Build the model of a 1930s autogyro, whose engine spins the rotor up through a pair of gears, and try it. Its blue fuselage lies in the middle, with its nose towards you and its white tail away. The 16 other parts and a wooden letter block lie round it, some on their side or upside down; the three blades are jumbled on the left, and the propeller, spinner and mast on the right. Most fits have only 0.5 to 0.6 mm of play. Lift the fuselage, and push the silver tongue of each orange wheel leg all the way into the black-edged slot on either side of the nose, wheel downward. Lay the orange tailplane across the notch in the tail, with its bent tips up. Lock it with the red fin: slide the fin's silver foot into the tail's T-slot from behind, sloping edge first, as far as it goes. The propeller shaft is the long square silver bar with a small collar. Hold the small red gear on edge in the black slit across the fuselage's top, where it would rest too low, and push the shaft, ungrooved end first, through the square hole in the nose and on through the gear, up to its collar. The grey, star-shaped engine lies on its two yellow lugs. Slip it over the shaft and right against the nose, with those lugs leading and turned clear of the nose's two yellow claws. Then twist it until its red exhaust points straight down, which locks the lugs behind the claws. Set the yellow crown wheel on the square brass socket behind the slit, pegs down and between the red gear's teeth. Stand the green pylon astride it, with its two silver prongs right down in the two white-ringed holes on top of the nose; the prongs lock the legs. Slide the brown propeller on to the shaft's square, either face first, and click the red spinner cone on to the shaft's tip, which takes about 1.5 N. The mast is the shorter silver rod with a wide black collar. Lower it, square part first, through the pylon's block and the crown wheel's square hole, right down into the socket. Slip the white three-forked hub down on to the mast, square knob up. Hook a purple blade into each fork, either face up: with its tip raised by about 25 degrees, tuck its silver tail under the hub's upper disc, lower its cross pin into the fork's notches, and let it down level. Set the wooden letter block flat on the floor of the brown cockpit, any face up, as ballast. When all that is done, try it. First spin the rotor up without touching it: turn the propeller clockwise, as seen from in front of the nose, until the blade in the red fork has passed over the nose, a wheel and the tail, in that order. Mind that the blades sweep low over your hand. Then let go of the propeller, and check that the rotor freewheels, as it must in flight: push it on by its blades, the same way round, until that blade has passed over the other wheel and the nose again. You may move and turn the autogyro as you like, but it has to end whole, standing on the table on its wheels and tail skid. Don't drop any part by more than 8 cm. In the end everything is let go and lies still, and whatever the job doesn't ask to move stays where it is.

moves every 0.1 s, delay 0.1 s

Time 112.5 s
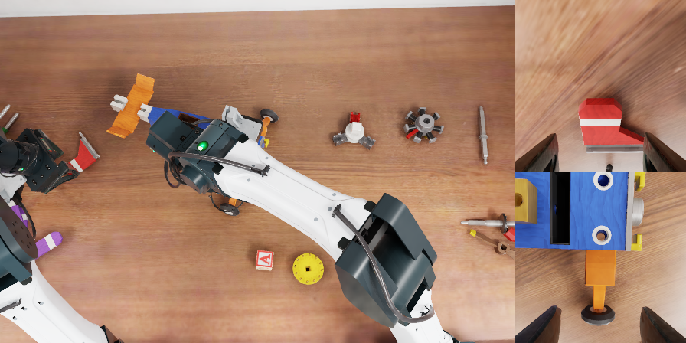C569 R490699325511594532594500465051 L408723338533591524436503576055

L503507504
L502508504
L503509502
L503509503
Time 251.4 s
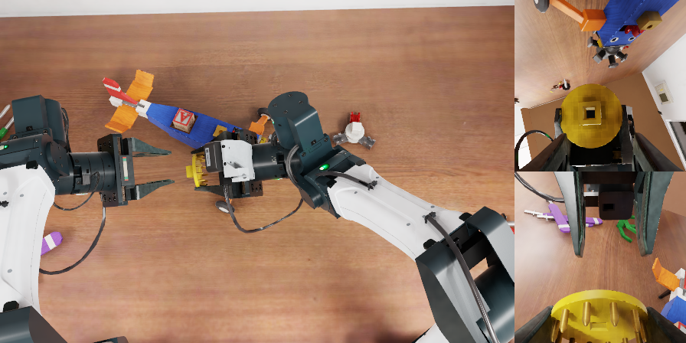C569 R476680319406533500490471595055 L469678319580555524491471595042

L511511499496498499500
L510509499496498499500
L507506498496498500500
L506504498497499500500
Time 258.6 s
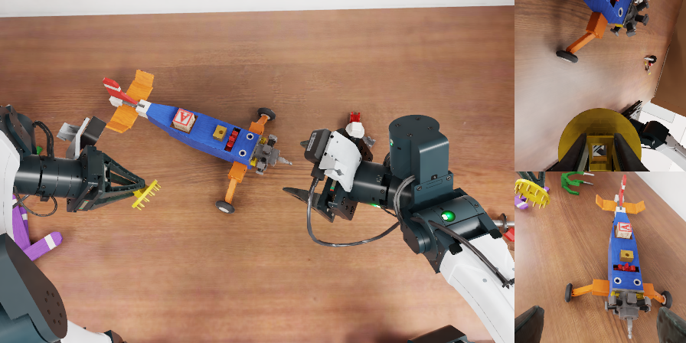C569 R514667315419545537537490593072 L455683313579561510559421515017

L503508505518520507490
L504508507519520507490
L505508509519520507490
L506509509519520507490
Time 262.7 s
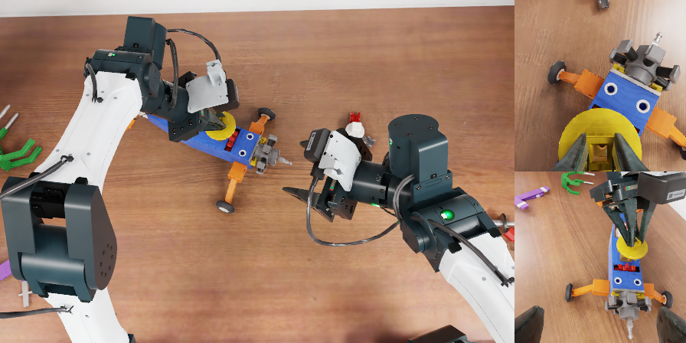C569 R514667315419545537536490593072 L485693346563577512516502401018

hold
hold
hold
L500502500
L500504500
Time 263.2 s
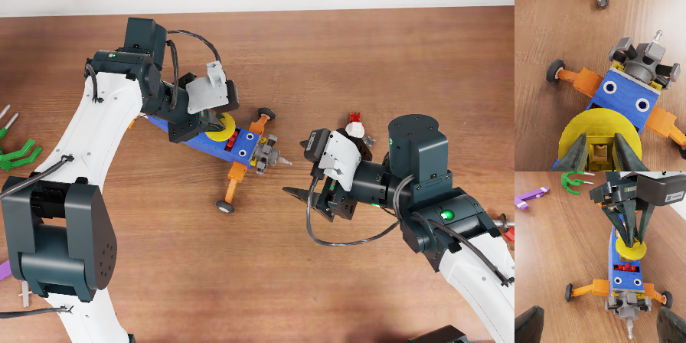C569 R514667315419545537536490593072 L485693346563577512517502401018

L500507500
L500508500
L500506499
L500504499
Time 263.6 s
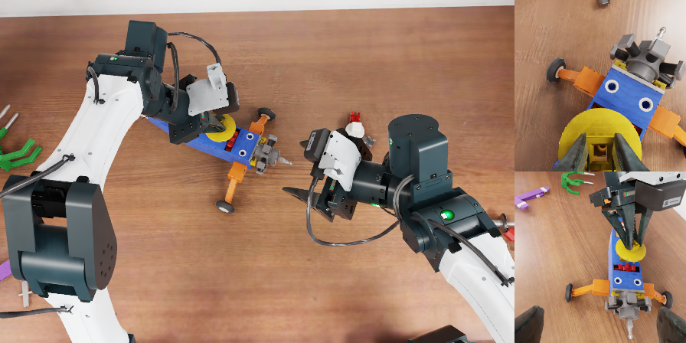C569 R514667315419545537536490593072 L485695346563577512517502401018

hold
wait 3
L500503500
L500504500
L500503500
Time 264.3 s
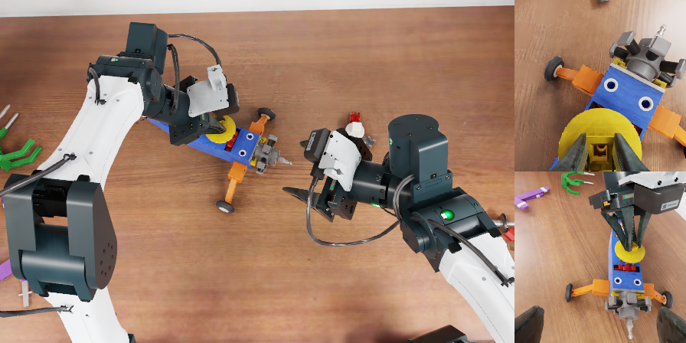C569 R514667315419545537536490593072 L485696346563577512517502401018

hold
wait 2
L500502500
L500503500
L500505499
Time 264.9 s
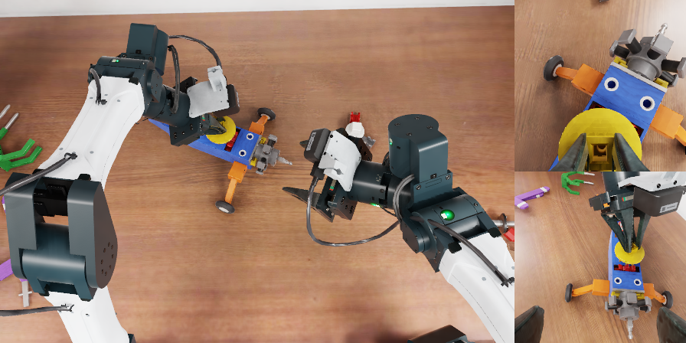C569 R514667315419545537536490593072 L485697346563577512517502401018

L500506499
L500504499
L500502500
hold
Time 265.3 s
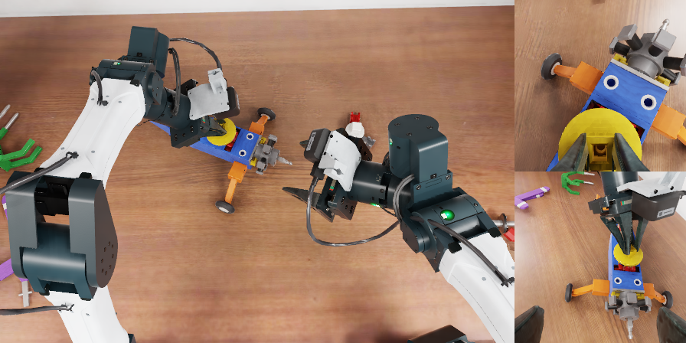C569 R514667315419545537536490593072 L485698346563577512517502401018

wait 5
L500500500500500500524
L500500500500500500524
L500500500500500500519
hold
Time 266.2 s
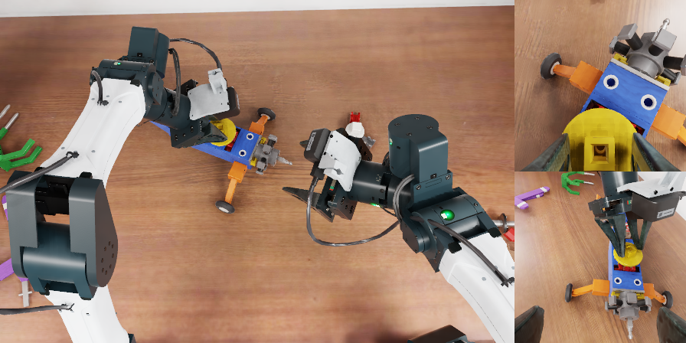C569 R514667315419545537536490593072 L485698346562577512517502401040

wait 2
L496494499
L492489499
R504513505501500503493 L485481498
R508527509502500505493 L482473501
R511541506498499505500 L480469506506500499500
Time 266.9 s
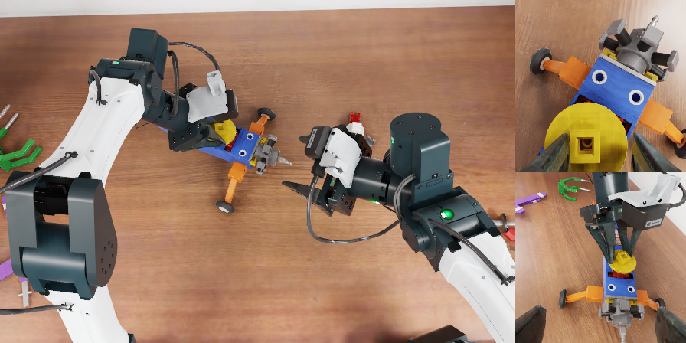C569 R514666318418541540537485592068 L484698344562578508517497402041

R512553503495498505492 L481471506505497499500
R512550504497497506492 L483473504503494498500
R511547501496497506500 L484474504502492498500
R511548500495497507493 L484474504500489498500
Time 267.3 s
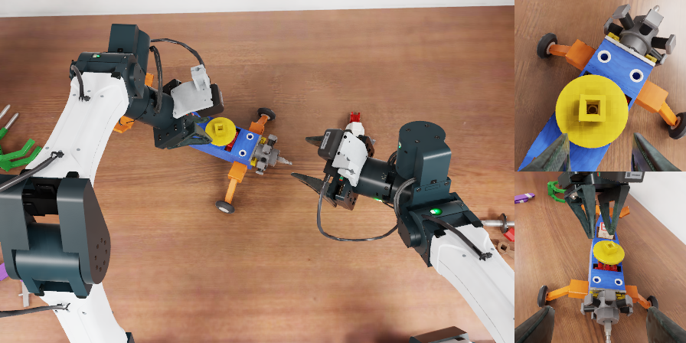C569 R519680324415532541538485591059 L477696344561579509522494403041

R512548500496497508494 L484474503499487498500
R512547498494497507500 L485475502499487498500
R512549497492497508500 L483477501497486498500
R512546499494497509500 L481479499496484498500
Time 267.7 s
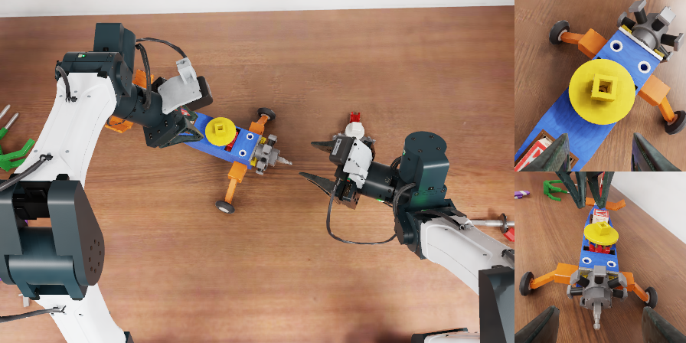C569 R522691328412522541538482591053 L473694345561579512533488406041

R512546498492497508500 L481482499495485498500
R497538497490497506500 L479483497494482498500
R483527500492498505500 L476485496492479498500
R485516500493499503500 L474486494490477497500
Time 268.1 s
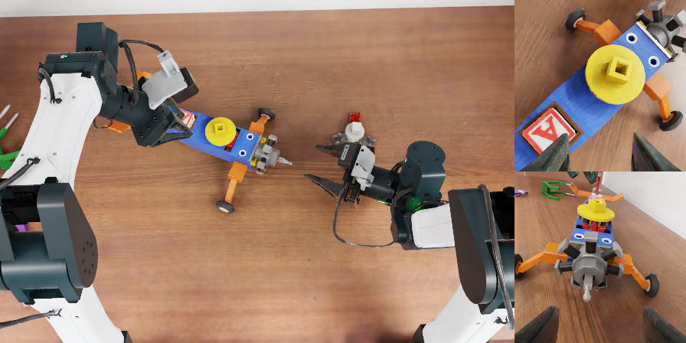C569 R523701330409516539537484592053 L468693345560579515548480415041

R491511500492501502500 L472486494489476497500
R499506501494503501500 L472488494489475497500
R500505501496503500500 L473488494489475497500
R500506500496502500500 L473489493488475497500
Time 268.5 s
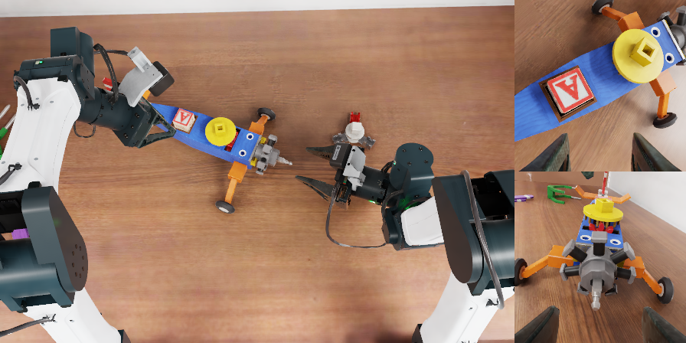C569 R521703330409516537536489593053 L459693344558579519566468432041

R500506499497502499500 L473489493488475497500
R500506499497502499500 L473490493489476497500
R500504499 L473490493489476498500
R500504498 L474490492490477498500
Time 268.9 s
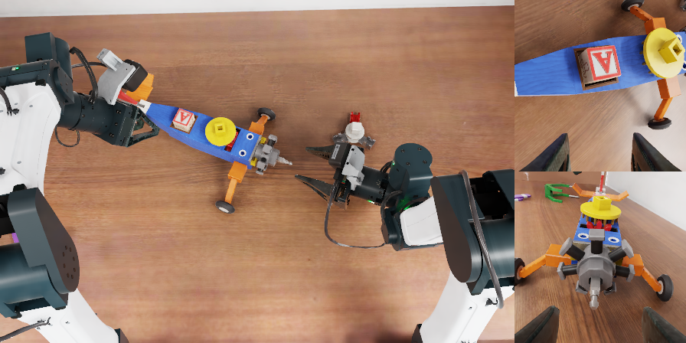C569 R521703331409516539537489592053 L452693344556580522577459452041

R500503497 L474490492490477498500
R500503497 L473491492490476497500
R500502497 L473491493490476497500
R500501498 L473492492489476497500
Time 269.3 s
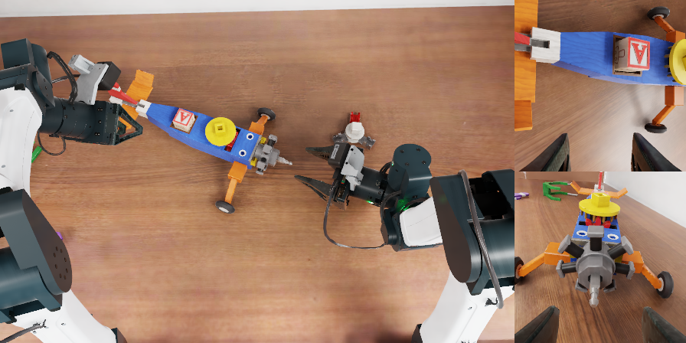C569 R521704331410517539538491592053 L444694343554581525584450480041

L473492492489475497500
L480491493493482498500
L482492493493483498505
L483492493494485498505
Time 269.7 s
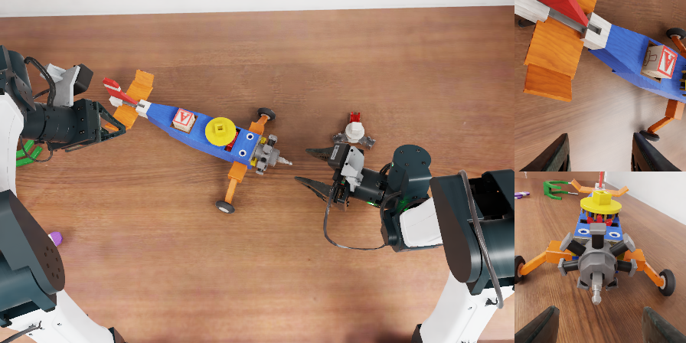C569 R521704331410518539538491592053 L437694342552581527584446502043

L482492493494485498500
L486492494496489499500
L488492494497490500500
L489493495497491500500
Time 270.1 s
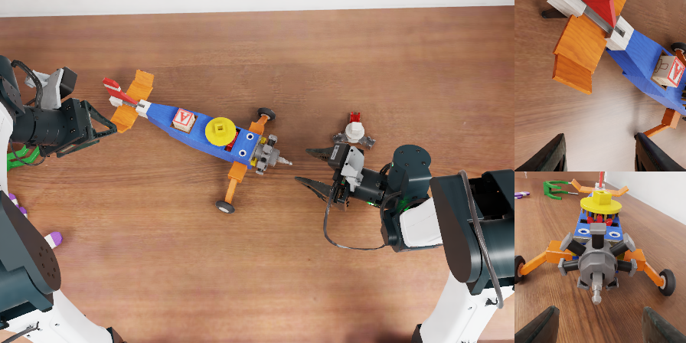C569 R521704330410518539538491592053 L434694341551581529581444515045

L487493494496490500500
L486494494496490500500
L486494495496490500500
L488494495497491500500
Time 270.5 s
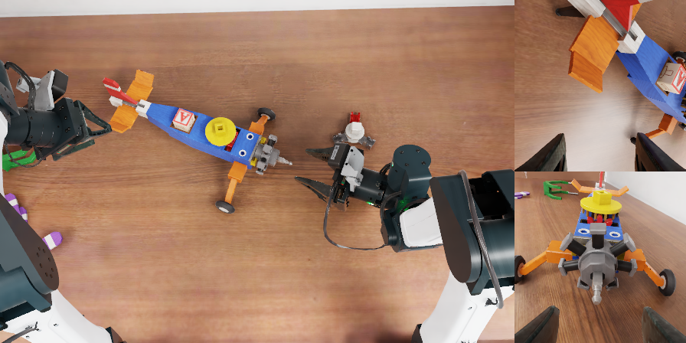C569 R521704330410518539538491592053 L431694341550582530578443525045

L491494496498494501500
L493493496500496501500
L494493496500498502500
L495493496
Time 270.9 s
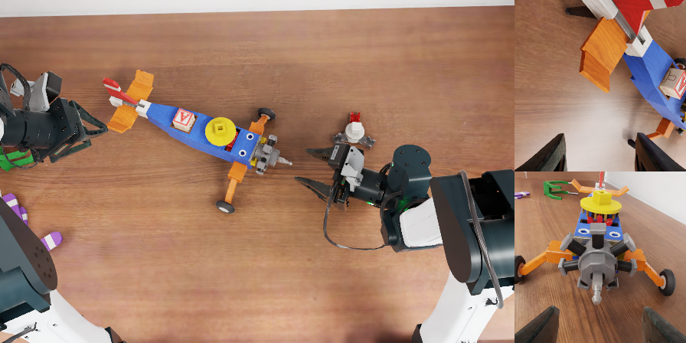C569 R521704330410518539538491592053 L430694341549582530577443529045

L495493496
L495493498
L497493498
L498493499
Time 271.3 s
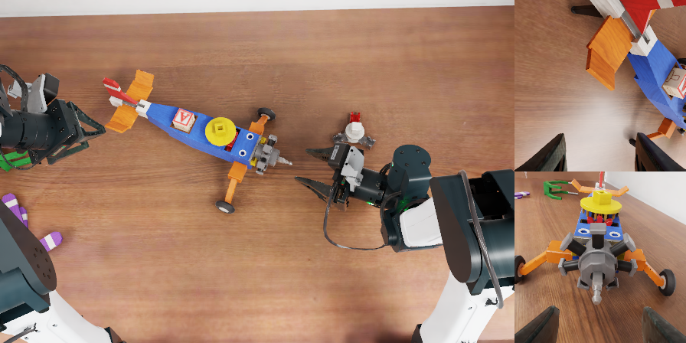C569 R521704330410518539538491592053 L429694340548583530577444531045

L500495500
hold
hold
hold
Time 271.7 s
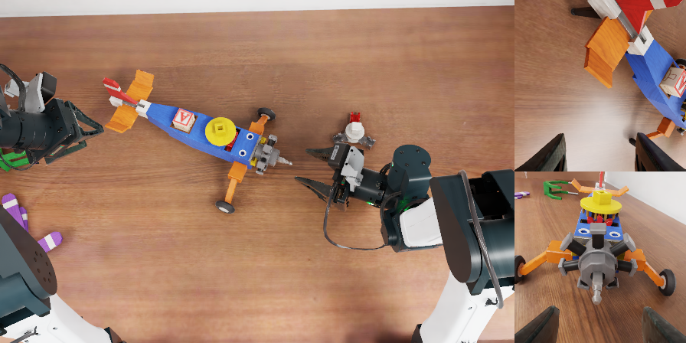C569 R521704330410518539538491592053 L429693340547583531577444530045

L492501500497493498500
L484502499494485496500
L477504498491479494500
L476505497490477493500
L477507497489476493500
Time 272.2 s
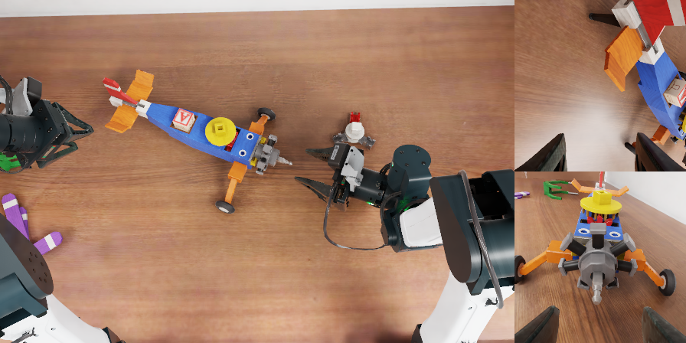C569 R521704330410518539538491592053 L423693338545583533568444546045

L477508498488476492500
L477510498488476492500
L475511499488475492500
L475512500488475491500
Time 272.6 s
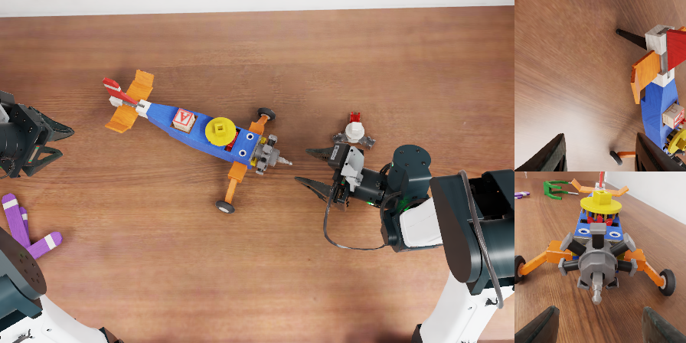C569 R521704330410518539538491592053 L415693336542583536551445567045

L474514501488475491500
L474515501488475491500
L474515501488475491500
L473515502488475491500
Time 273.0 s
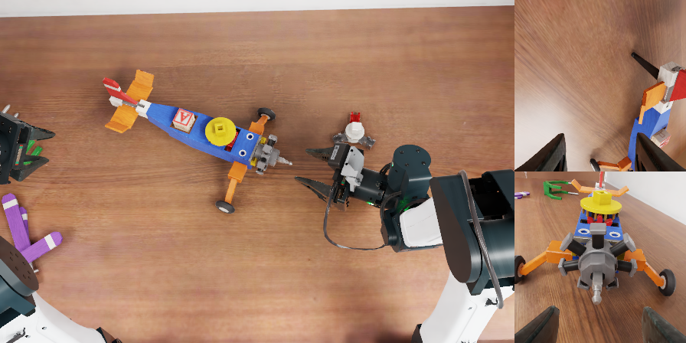C569 R521704330410518539538491592053 L409694335540584537531449581045

L473515502489475491500
L474516501489475490500
L474516501489475490500
L473516501489475491500
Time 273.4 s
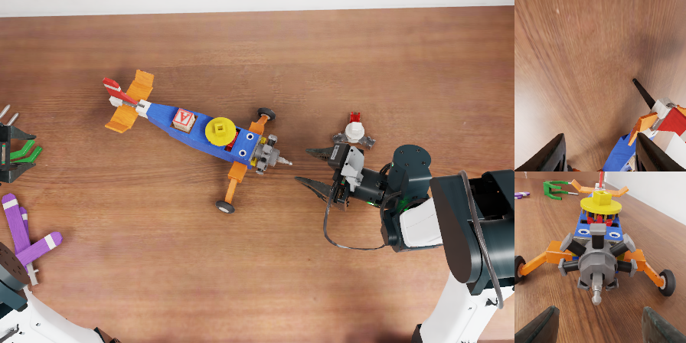C569 R521704330410518539538491592053 L400696334537584539502457590045

L473517501489475491500
L473517501490474490500
L472518501490474490500
L473518500490474490500
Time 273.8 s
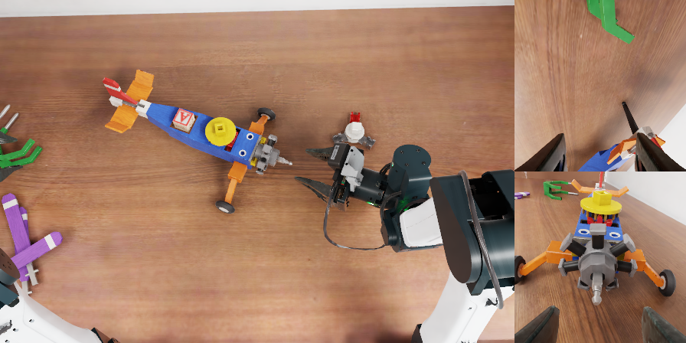C569 R521704330410518539538491592053 L393698333535585540479465591045

L473518500490474490500
L473518500490474490500
L472519501490474490500
L473520501491474490500
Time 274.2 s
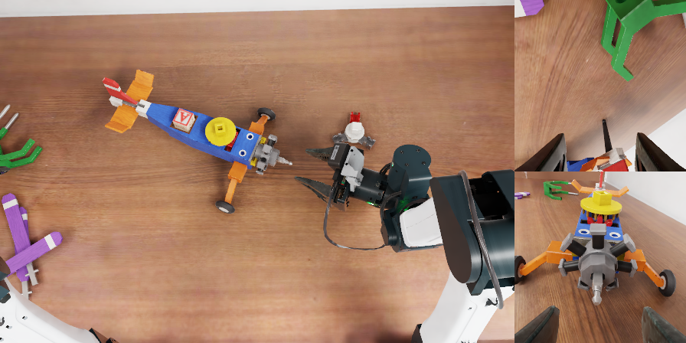C569 R521704330410518539538491592053 L386700332532585542453476585045

L473520500491474489500
L473520499491474489500
L473520499491474489500
L474522499491474489500
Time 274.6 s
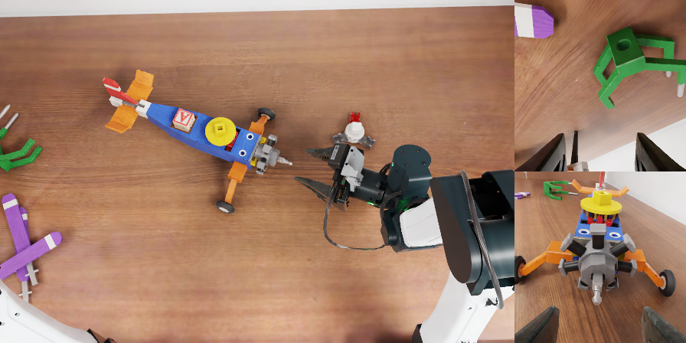C569 R521704330410518539538491592053 L377703331528585544429488570045

L476522499491475489500
L481520500493481491500
L488521503495487494500
L493522506496491496500
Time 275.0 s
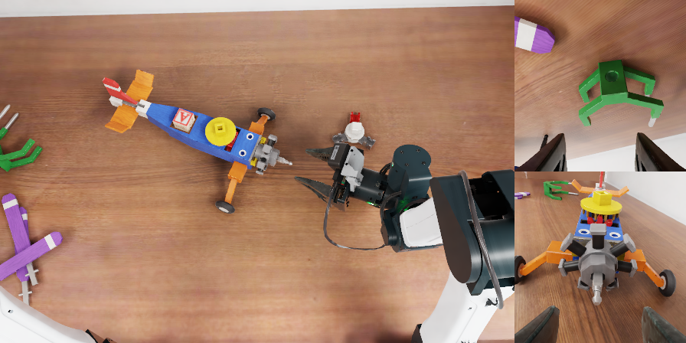C569 R521704330410518539538491592053 L371705331526586544417497556045

L496524507497494496500
L500526505496495495500
L501527505496496496500
L501526505496496496500
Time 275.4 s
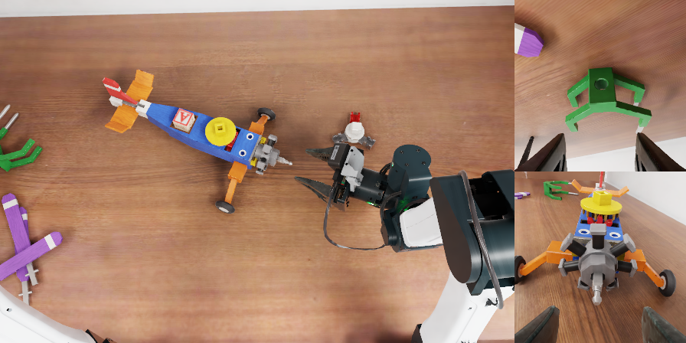C569 R521704330410518539538491592053 L369707332524586545413498550045

L503528503496497495500
L505528502496498495500
L506526502496499495500
L507524501496499496500
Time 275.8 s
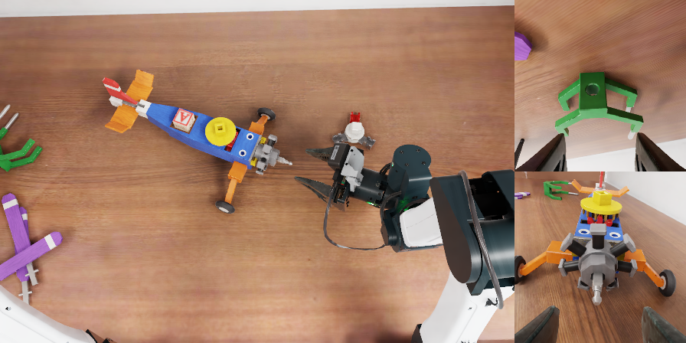C569 R521704330410518539538491592053 L368709333523586546412498547045

L507523501496500496500
L507523500496500496500
L508522500496500496500
L507520500496500496500
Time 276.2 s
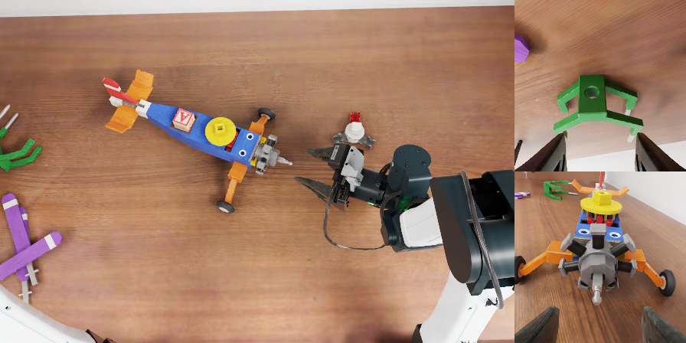C569 R521704330410518539538491592053 L368711333523586546411499546045

L504512500498500497500
L501505500
hold
hold
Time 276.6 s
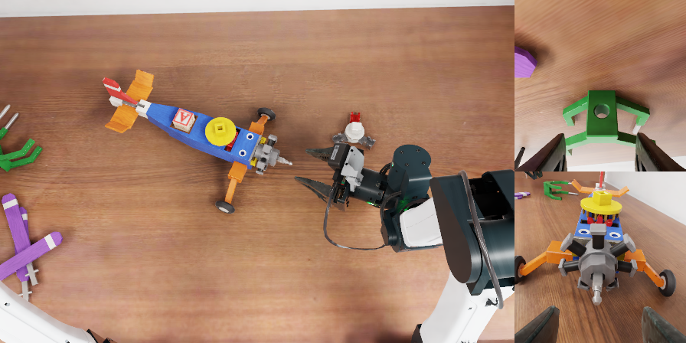C569 R521704330410518539538491592053 L370715333526586543412503546045

hold
L501508504
L503516508
L504515506
L507518506
L505517506500501499500
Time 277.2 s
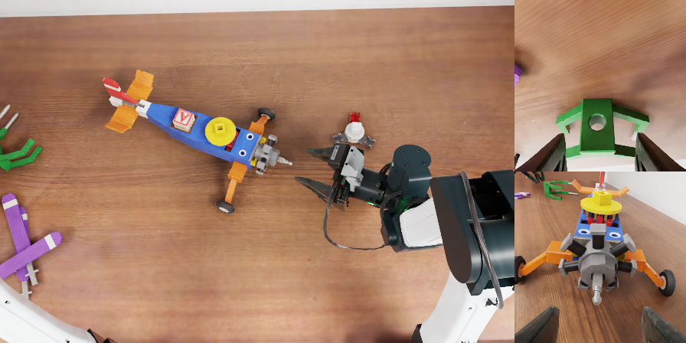C569 R521704330410518539538491592053 L370719335525586544411502546045

L505517507
L506512504
L505510504
L504508504
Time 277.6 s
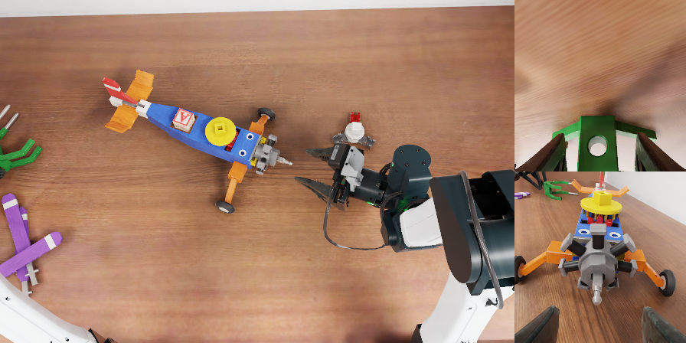C569 R521704330410518539538491592053 L371723337525586544412502547045

L504509504
L505510504
L504510504
L504510504
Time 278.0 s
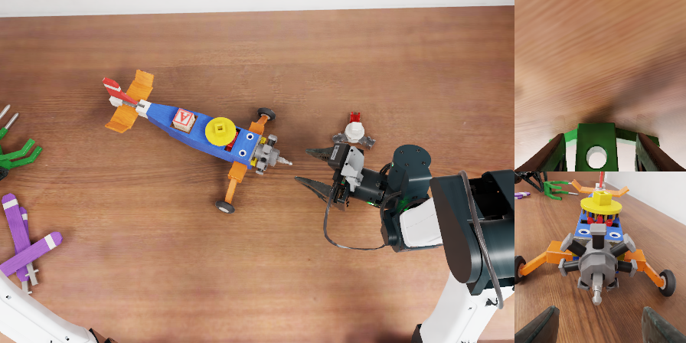C569 R521704330410518539538491592053 L371725338525586544412502547045

L504508503
L503506502
L503504501
L502503501
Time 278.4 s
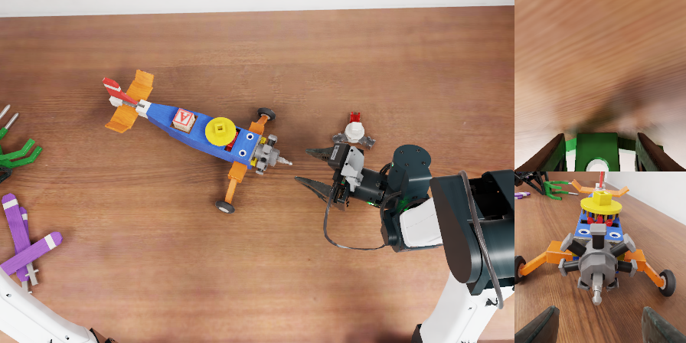C569 R521704330410518539538491592053 L372727339526586544412502547045

L502502501
L502502501
L501502500
L500502500499500500460
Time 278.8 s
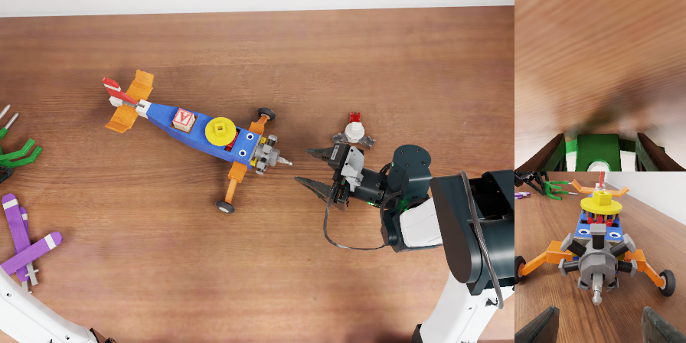C569 R521704330410518539538491592053 L372727339526586544412502547045

L500501500500500500460
L500500500500500500476
L500500500499500500475
L500500500500500500475
